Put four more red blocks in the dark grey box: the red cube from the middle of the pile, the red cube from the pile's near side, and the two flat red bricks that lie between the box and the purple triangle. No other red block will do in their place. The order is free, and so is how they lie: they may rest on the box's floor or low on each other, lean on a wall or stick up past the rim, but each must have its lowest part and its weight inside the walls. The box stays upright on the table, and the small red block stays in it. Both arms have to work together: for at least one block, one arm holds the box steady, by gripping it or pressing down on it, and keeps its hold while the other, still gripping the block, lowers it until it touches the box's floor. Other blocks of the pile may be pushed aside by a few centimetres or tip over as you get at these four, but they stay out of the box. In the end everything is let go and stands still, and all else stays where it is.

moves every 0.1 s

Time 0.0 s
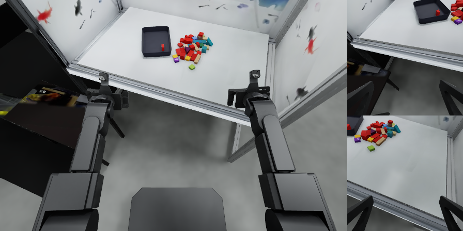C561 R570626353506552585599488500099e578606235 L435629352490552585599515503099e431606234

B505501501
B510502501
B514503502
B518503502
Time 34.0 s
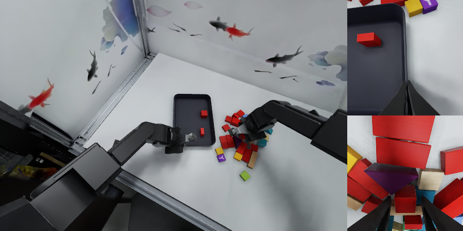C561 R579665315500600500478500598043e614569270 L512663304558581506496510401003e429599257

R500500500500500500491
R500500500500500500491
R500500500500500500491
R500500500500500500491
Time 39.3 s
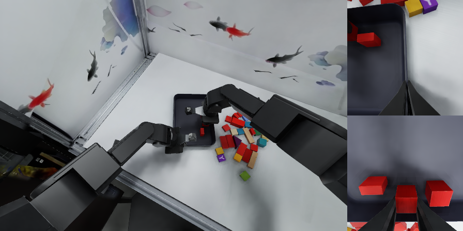C561 R537663333499600500503500600028e584579284 L512663304558581506496510401003e429599257

R495509499
R495509498
R496508498
R496506498
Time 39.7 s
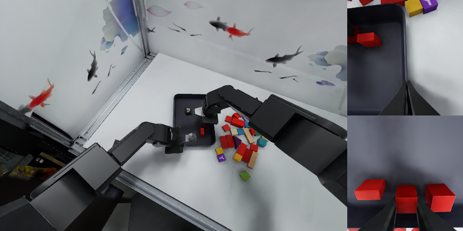C561 R537665333498600501503500600028e583579285 L512663304558581506496510401003e429599257

R497505498
R496505497499498498515
R496504496499498498515
R496504497500499499510
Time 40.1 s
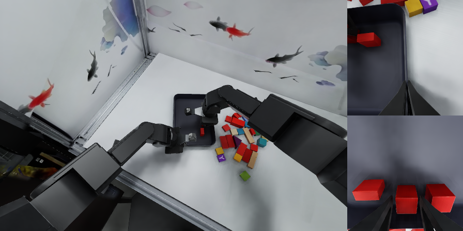C561 R537665333499600501503500600040e582579285 L512663304558581506496510401003e429599257

R495503497
R496503497
R496502498
R499502498
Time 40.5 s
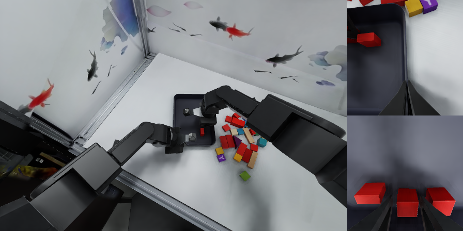C561 R535665333499600501502499600041e581579286 L512663304558581506496510401003e429599257

R502502499
R502501499
R502501499
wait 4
R500496499 L500500500500500500531
R500491499 L500500500500500500531
R499482501 L500500501500500500523
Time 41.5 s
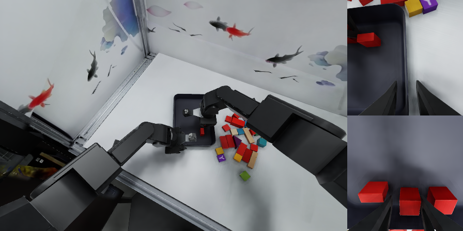C561 R536664332501600500502500600041e582579285 L512663304558581506496510401030e429599257

R500476503 L500500501500500500505
R507470498501499502540 L498496501
R512468489501497502540 L496492501
R512478491502497502526 L497491501
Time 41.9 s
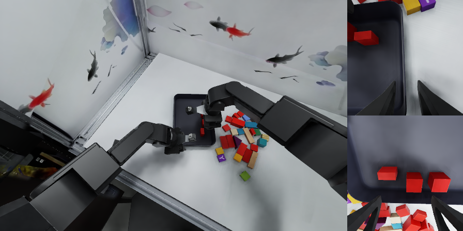C561 R539657325502600499499501600077e589582278 L511666300556582505496509401032e429602253

R514488487502497502507 L496487503
R517491480501497501500 L495485501
R524493473501497501500 L494483501
R519495483 L495488501
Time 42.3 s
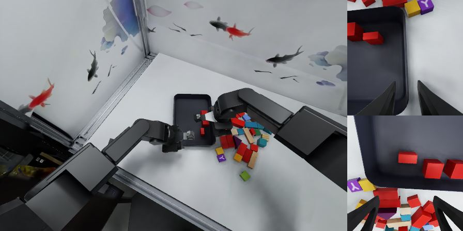C561 R546656316502600500495501600080e599582271 L509662301556582505496509401032e426601252

R517494485501498501500 L490486500
R516492481501497502500 L484481498
R523493475501496502500 L478477499
R522504480 L472481497
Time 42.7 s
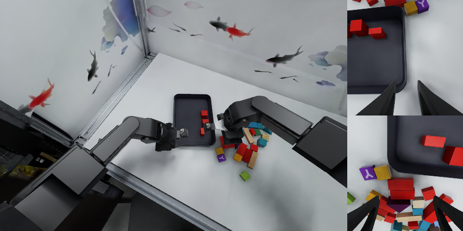C561 R552655309500600499491501600080e607581264 L503656300556582505496508400032e421600250

R512510492 L469484494
R503512496 L466488492
R502513498 L465489492
R502513499 L468488493
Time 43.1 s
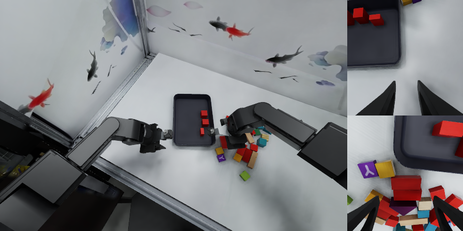C561 R557657309500600501490499600080e609579264 L489649301556582505496509400032e410593249

R500511501 L472488494
R497507500 L482491496
R496503500 L486493496
R497501500 L488493496
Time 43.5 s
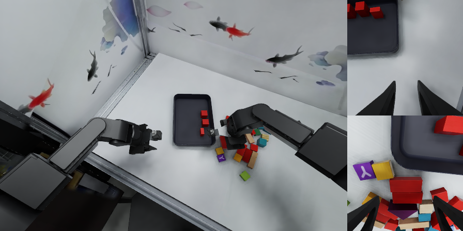C561 R557659309500600501491499600080e608579264 L482647299557582505496509401032e404590246

R498501500 L485494496
R497501500 L487494497
R498501500 L493494497
R498501500 L495494497
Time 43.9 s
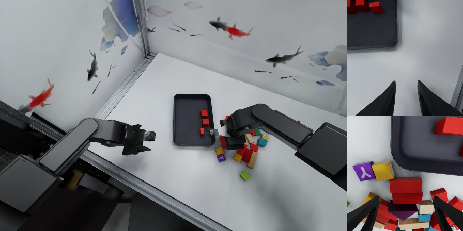C561 R557659309500600501491499600080e608579264 L477646298556582505496509401032e400588244

L494495497
L492495497
L492496498
L495495498
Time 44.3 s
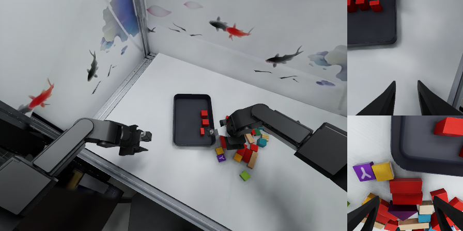C561 R556659309500600501491499600080e608579265 L474645298556582505496509401032e398586243

L498496498
L499496498
L500497498
L500497499
L500497499
L500497499
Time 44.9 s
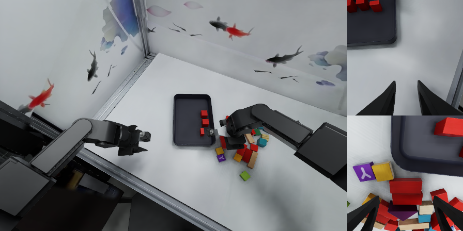C561 R556659309500600501491499600080e608579265 L473644297557582505496509401032e397586243

L500498499
hold
hold
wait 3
R500503500
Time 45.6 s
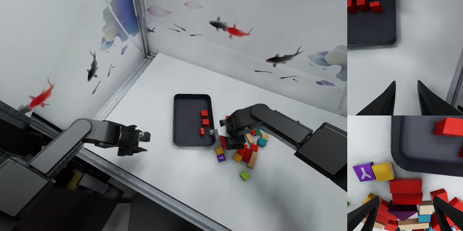C561 R556659309500600501490499600080e608579265 L473644297557582505496510401032e397586243

R500505501
R500507500
R500507500
R500507500
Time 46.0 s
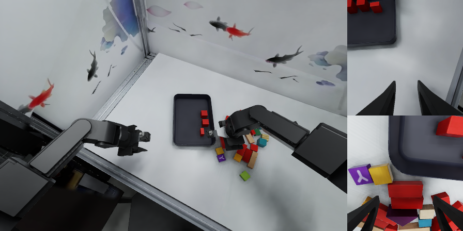C561 R556662309500600501490499600080e607580265 L473644297557582505496510401032e397586243

R500506500
R500506500
R501507500
R501507500
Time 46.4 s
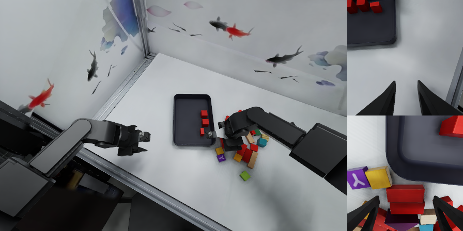C561 R556664309499600501490499600080e606580265 L473644297557582505496509401032e397586243

R501507500
R500508500
R500508500
R501505501
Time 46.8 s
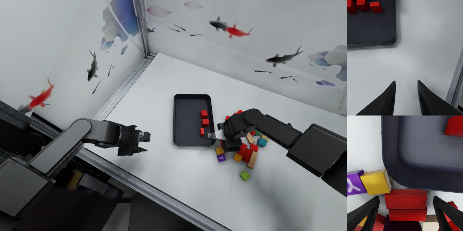C561 R556668309499600500490499600080e605581266 L473644297557582505496509401032e397586243

R501503501
R501503502
R500502502
hold
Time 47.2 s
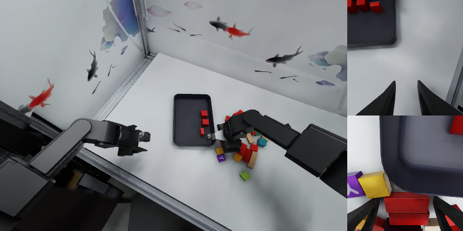C561 R556669309500600500490500600080e604582266 L473644297557582505496509401032e397586243

R501499502
R501498502
R501498502
R500499502
R500499501500501500495
R500499501500501500495
R500499501500500500491
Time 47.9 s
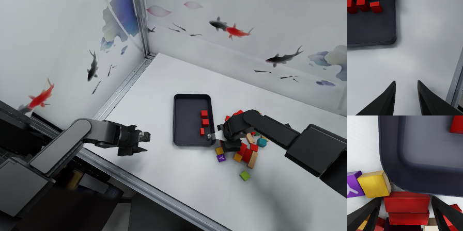C561 R556669309500600500491500600074e604582266 L473644297557582505496509401032e397586243

R500499501500500500491
R500499501500500500491
R500499501500500500491
R500499501500501500491
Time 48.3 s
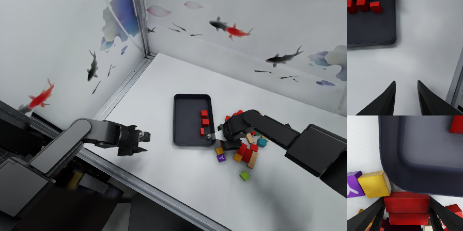C561 R556669309500600500491500600062e604582266 L473644297557582505496509401032e397586243

R500500501500500500493
R500500500500500500495
R500500501500500500495
hold
R500498501501500500506
R500496501
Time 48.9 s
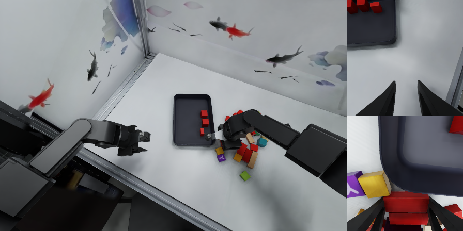C561 R556669309500600500491500600059e604581266 L473644297557582505496509401032e397586243

R500492501
R499489501
R501483504
R503478505
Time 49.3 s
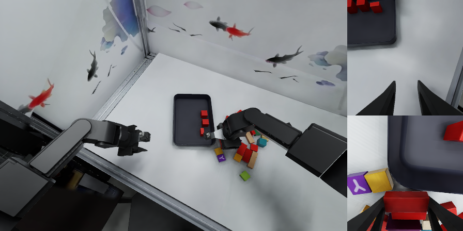C561 R555665309500600499491501600059e605581266 L473644297557582505496509401032e397586243

R505471506
R504468504
R503479504
R502491503
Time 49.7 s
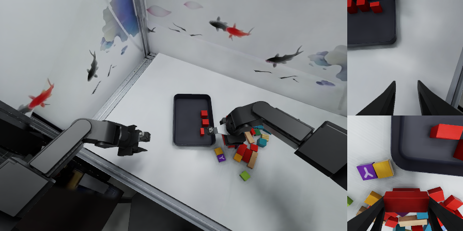C561 R555656310500600500491500600059e608579265 L473644297557582505496509401032e397586243

R502497501
R503497501
R503498501
R503498501
R503498501
R503499500
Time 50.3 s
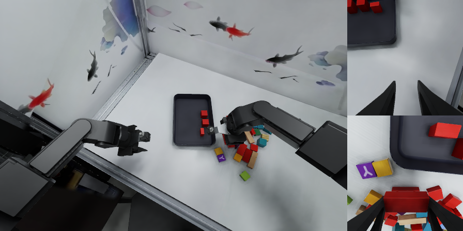C561 R556656310500600501491499600059e608579265 L473644297557582505496509401032e397586243

hold
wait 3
R489500502499501500500
R479500505499502500500
R464501510500503501500
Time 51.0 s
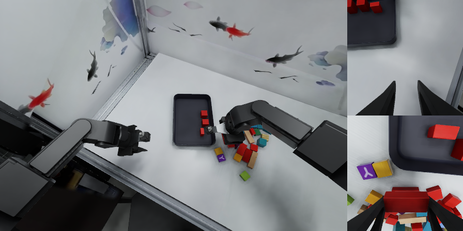C561 R553655311502600500493500600059e606580266 L473644297557582505496509401032e397586243

R455500512500503502500
R461500510500502502500
R465501510500503501500
R465502510499504500500
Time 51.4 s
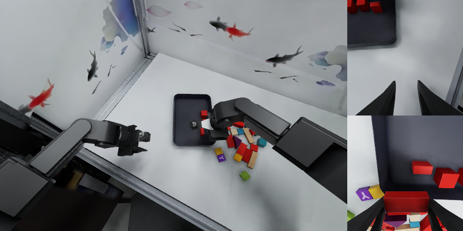C561 R540655315501600501497499600059e596584270 L473644297557582505496509401032e397586243

R459502510499503501500
R458507511500502501500
R465512509500502500500
R474514505499502500500
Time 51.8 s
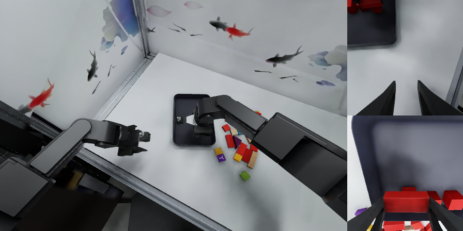C561 R526657319499600501502499600059e585587275 L473644297557582505496509401032e397586243

R484518501
R492520500
R496519499
R496512499
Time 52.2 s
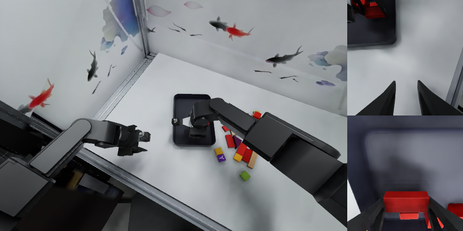C561 R523663320499600501503499600059e581587276 L473644297557582505496509401032e397586243

R495509499
R495509500
R495510499
R495507498
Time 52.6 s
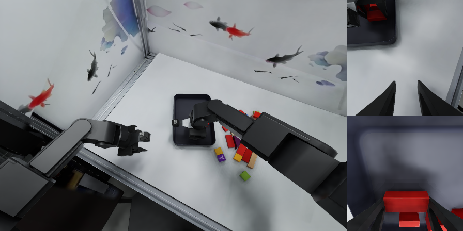C561 R523666320499600501503499600059e580587277 L473644297557582505496509401032e397586243

R495507499
R495508499
R495508499
R495507498
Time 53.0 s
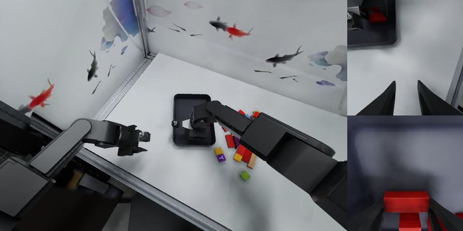C561 R524668320499600500503500600059e579587277 L473644297557582505496509401032e397586243

R495504499
R495502499
R495502499500499499516
R494502499500499499517
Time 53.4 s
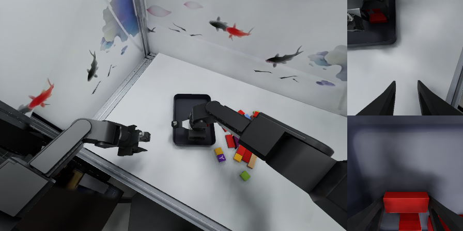C561 R523669320499600501502499600068e578587277 L473644297557582505496509401032e397586243

R495502499500499499511
R498501500
hold
hold
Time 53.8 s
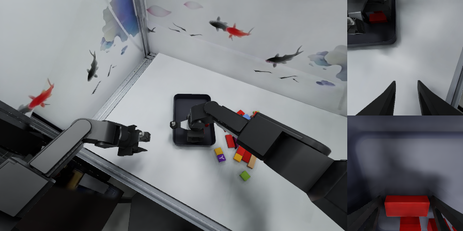C561 R522669320499600500502500600074e577588278 L473644297557582505496509401032e397586243

hold
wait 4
R500495500
R500490500
R498482500
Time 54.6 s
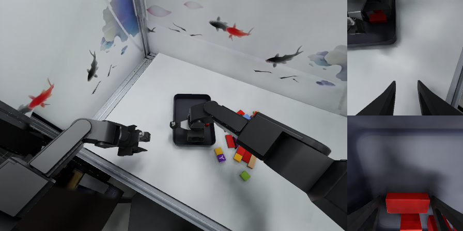C561 R522667319502600500501500600074e578587278 L473644297557582505496509401032e397586243

R498475501
R507466501500500502500
R514459499500499502500
R526471498502498503500
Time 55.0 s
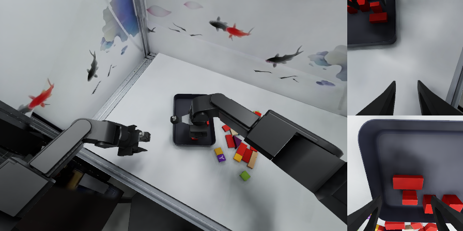C561 R523656319502600499500501600074e582586277 L473644297557582505496509401032e397586243

R533486495502498503500
R541496489500499500500
R528498490
R526497492500499502500e526490493
